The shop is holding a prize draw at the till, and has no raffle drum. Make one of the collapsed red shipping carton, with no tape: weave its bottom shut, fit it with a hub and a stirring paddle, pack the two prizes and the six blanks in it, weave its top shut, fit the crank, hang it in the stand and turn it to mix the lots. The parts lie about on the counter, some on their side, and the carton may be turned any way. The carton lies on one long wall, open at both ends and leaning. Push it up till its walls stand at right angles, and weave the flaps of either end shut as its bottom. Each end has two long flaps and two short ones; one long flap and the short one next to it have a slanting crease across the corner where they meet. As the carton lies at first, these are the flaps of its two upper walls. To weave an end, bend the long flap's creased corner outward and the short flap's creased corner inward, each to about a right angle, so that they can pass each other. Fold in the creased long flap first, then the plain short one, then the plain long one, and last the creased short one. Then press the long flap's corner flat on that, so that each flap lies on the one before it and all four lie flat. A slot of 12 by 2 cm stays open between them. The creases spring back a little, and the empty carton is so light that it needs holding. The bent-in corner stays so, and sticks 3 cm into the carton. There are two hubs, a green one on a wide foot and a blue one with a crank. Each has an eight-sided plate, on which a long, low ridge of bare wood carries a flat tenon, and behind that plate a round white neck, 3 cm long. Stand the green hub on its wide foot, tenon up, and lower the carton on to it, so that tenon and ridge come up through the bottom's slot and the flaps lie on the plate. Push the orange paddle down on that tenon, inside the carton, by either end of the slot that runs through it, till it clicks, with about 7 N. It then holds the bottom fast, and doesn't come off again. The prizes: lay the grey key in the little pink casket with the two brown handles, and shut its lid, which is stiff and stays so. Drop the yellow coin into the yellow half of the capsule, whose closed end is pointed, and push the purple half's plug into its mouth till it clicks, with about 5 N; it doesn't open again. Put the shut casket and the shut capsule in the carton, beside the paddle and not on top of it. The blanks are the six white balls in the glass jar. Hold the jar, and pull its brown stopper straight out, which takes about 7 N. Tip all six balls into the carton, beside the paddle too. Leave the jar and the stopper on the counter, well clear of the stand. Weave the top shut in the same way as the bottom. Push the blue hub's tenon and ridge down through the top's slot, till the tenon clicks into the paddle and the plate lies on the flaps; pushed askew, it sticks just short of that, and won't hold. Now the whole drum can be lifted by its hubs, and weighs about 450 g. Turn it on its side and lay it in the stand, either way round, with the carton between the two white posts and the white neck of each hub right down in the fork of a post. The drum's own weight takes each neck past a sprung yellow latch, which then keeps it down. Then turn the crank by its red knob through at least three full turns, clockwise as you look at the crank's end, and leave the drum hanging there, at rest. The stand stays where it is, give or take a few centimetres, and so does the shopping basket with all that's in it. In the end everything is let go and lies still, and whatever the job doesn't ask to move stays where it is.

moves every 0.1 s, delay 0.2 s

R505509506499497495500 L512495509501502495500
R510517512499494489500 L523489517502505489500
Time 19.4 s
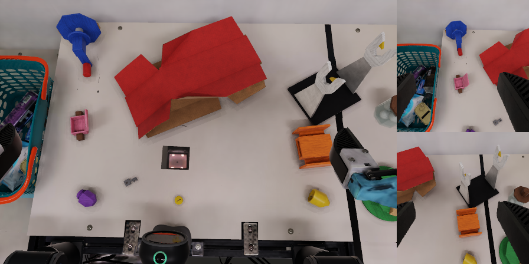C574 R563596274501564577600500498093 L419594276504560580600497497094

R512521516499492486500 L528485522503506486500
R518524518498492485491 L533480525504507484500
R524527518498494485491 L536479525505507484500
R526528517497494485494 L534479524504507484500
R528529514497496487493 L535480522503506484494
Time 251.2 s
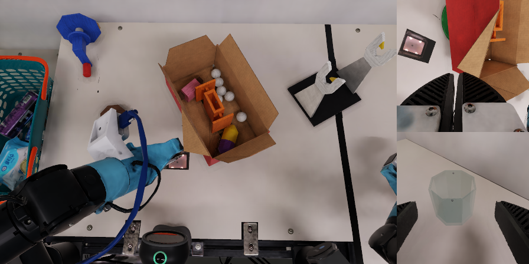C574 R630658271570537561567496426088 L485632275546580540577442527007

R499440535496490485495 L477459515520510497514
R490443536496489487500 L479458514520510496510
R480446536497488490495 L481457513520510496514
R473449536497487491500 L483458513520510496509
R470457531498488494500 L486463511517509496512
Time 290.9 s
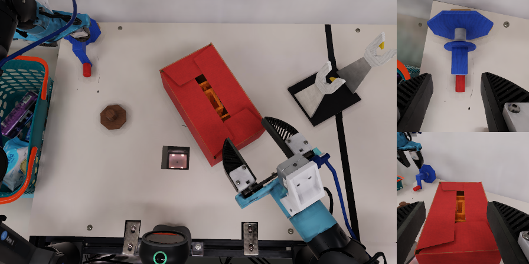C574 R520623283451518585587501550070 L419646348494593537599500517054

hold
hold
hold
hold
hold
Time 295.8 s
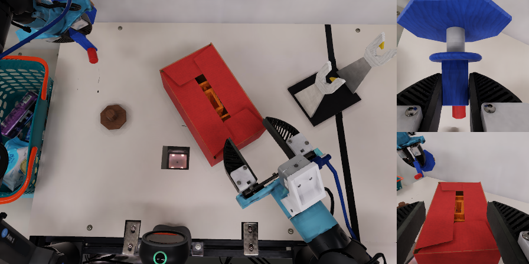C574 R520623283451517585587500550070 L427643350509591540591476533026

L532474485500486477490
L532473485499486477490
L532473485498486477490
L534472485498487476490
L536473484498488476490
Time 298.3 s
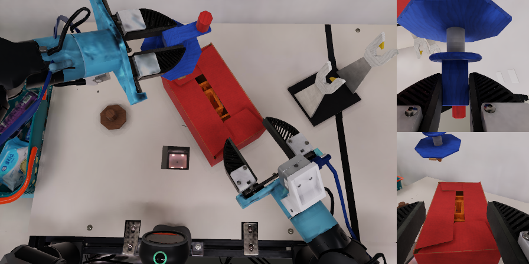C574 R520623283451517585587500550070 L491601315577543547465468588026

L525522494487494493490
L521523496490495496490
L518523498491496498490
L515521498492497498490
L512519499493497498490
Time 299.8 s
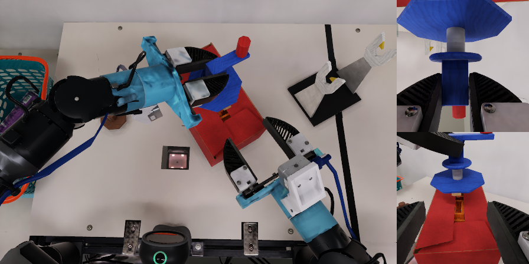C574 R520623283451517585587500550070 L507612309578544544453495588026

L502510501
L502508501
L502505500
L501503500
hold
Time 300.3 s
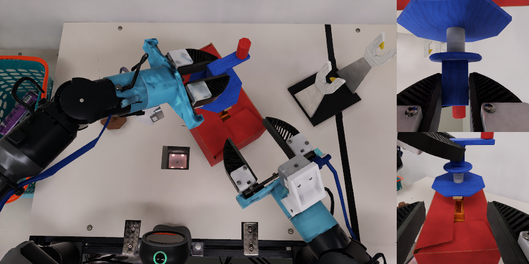C574 R520623283451517585587500550070 L508614309577545545452495588026

hold
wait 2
L499505499500501500490
L498510498
L498509498
L497504500
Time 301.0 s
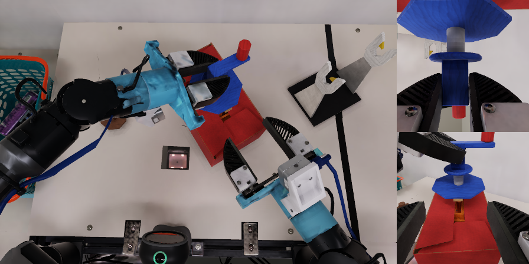C574 R520623283451517585587500550070 L508616308578545544452496588026

L498505502500500499490
L498510503
L498514502
L498516502
L497515503500500501490
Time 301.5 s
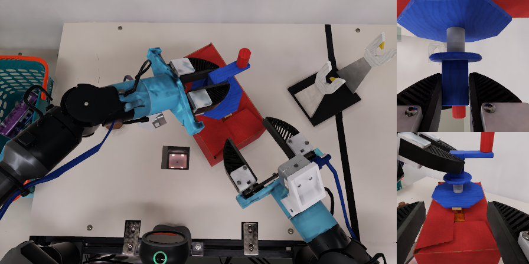C574 R520623283451517585587500550070 L509619307578545542454497589026

L497515503
L496520502499500503490
L496525502498500504490
L495530501497500506490
L495534501497501507490
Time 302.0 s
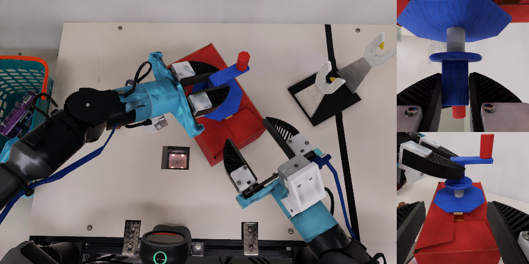C574 R520623283451517585587500550070 L509621307579543543454497589026

L494539501496501507490
L494544500496501508490
L494548500495501509490
L493552500495501511490
L493552499494501511490
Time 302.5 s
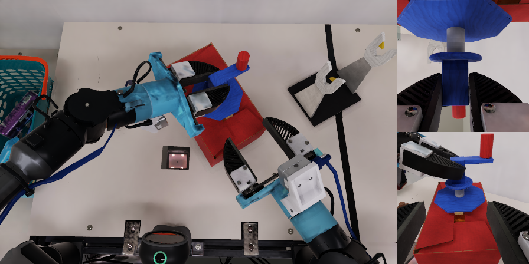C574 R520623283451517585587500550070 L509621307580542543453497588026

L492555499494501511490
L492557499494501512490
L492559499494502512490
L491560499494502512490
L491562498494502513490
L491564497494502513490
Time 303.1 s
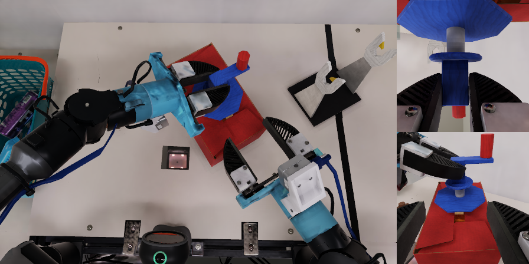C574 R520623283451517585587500550070 L509621307580542543453498588026

L491564498494502513490
L491564497494502514490
L490564497494502514490
L490563497494502514490
L489564498494502514490
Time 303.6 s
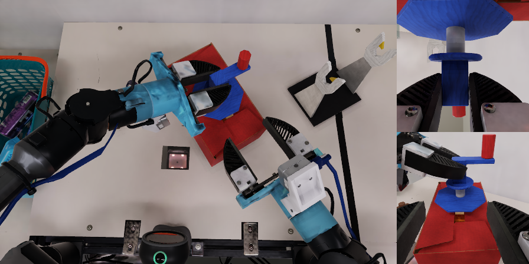C574 R520623283451517585587500550070 L509621308580541543453498588026

L489564497494502514490
L490563497494502514490
L490563497494502514490
L490564497494502514490
L490564497494502514490
L489564497494502514490
L490553497495502512490
L492542498496501510490
L493533499497501508490
L494525499498500506490
L494521499498500506490
L495513500499500505490
L494506501499500505490
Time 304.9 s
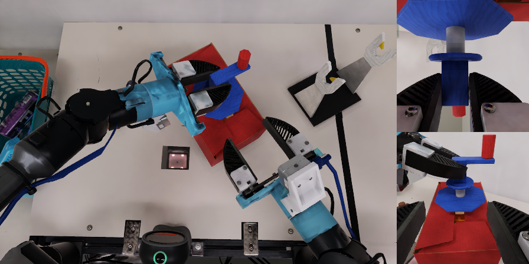C574 R520623283451517585587500550070 L509621308580541544453499588026

L494499501500501505490
L495500501500501504490
L497501500501501503490
L499498500
L499497500
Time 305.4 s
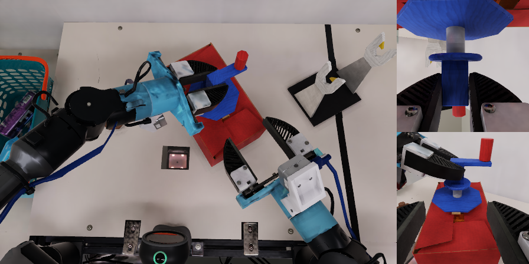C574 R520623283451517585587500550070 L508622308578545544452497588026

L499497500
L499497500
L499497500
L499497500
L500496500
L500496500
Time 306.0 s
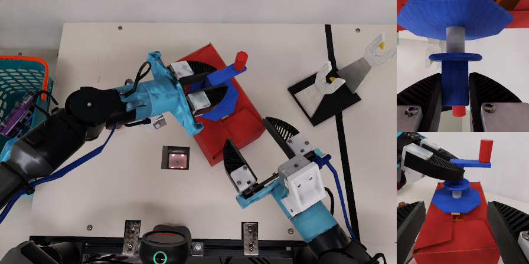C574 R520623283451517585587500550070 L508623308578545544452497588026

L500497500
L500498499
L500498499
L501499499
L501499499
hold
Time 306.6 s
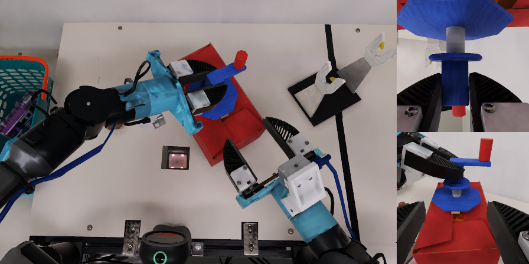C574 R520623283451517585587500550070 L508622308578545544453496588026

L500499499501500498490
L500499498502500496490
L500500498502500497490
L499503499
L499504500
L498505501
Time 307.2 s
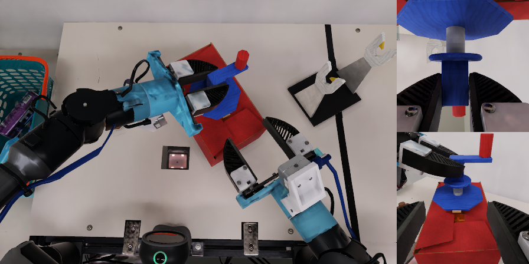C574 R520623283451517585587500550070 L508621308580541544453496588026

L498507501
L498509501
L499509501
L499510502
L499512502
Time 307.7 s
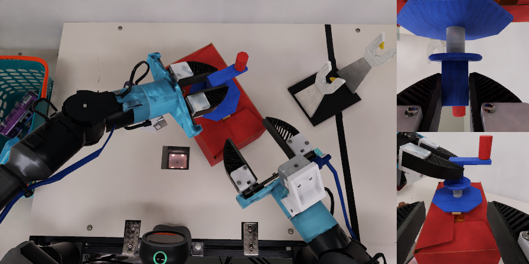C574 R520623283451517585587500550070 L508622307580541544453496588026

L499514501
L499517501498500502490
L498520501497500503490
L498523500496500503490
L499525499496500504490
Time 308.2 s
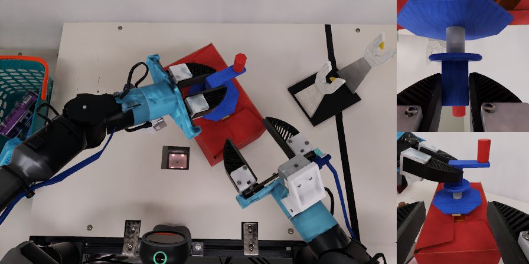C574 R520623283451517585587500550070 L508623308580541545453495588026

L498528498495500504490
L497533498494500505490
L497537497494500506490
L496542497493500507490
L496542497493500507490
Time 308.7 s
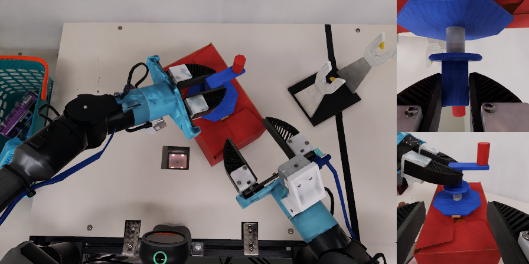C574 R520623283451517585587500550070 L507625308579541545453495588026

L495546496492500508490
L494551495492500509490
L493555495491500510490
L493558494491500510490
L493558494491500511490
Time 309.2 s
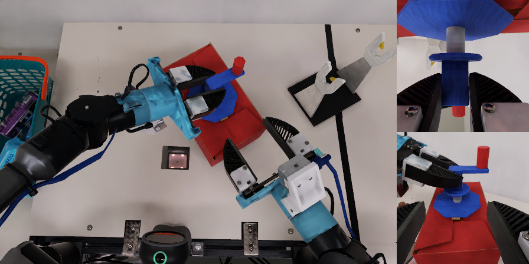C574 R520623283451517585587500550070 L507626308579542544453495588026

L492555494493501511490
L492558494492501512490
L492560493492501513490
L491563493492501513490
L491564493492501513490
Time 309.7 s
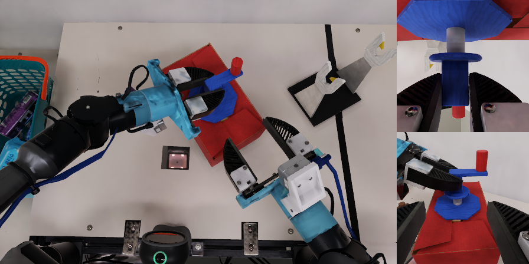C574 R520623283451517585587500550070 L507628308579542545452498588026

L492562493492502513490
L492561493492502513490
L491560493492502513490
L491560493492501513490
L491560493492501513490
L491560493492501513490
L492560493492501513490
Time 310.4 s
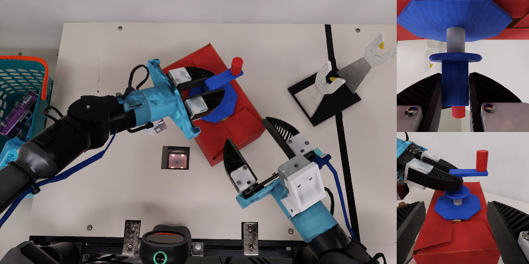C574 R520623283451517585587500550070 L507628308579542544452498588026

L492561493492501513490
L491561493492501513490
L491561493492502513490
L492561493492502513490
L492560493492501513490
L493551494494501511490
L494542494495501509490
L496535495496501507490
L497529496497501506490
L498522497498501505490
L499514498499501503490
L500506499500501502490
L502498500501501500490
L502499500
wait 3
L501500500501501500519
L501500500501500500519
L501500500501500500516
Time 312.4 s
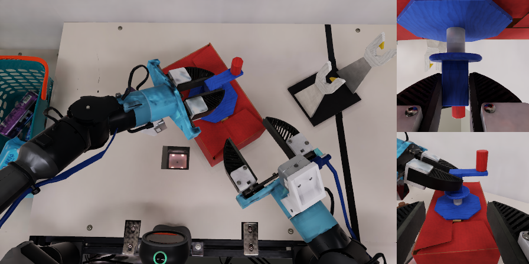C574 R520623283451517585587500550070 L507628308579542545452498588027

hold
hold
hold
hold
R495500511501502500492 L488496492
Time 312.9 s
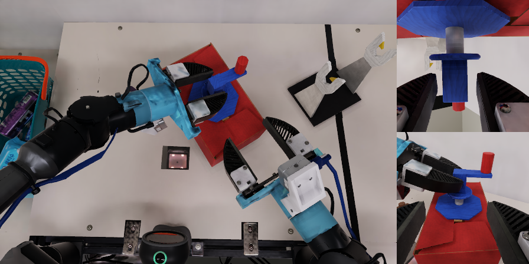C574 R520623283451517585587500550070 L507627308579541545452496588044

R490500522501503500492 L476490486
R490498523502503500495 L475490485
R485498524502501501492 L473489484
R483500523502500501492 L474489484
R482501523501499502495 L475488484
R487498516 L483494489
